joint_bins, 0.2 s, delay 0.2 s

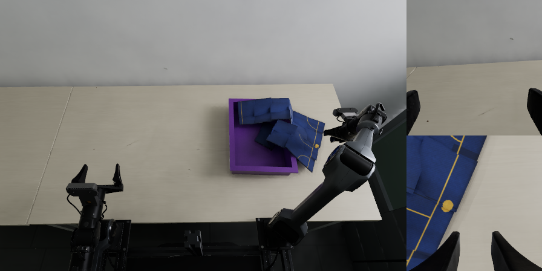R joints -42 124 -100 3 65 -40, 353 -592 109, 14 -2 -99, -4 -100 2, 29. L joints 0 0 1 7 9 -4, 186 310 223, 99 4 -10, 3 -100 -6, 100. Camera -102 -39 968, 49 0 -87, 0 -100 -1

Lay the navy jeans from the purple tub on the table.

128 128 128 128 128 128 77 128 128 128 128 128 128 255
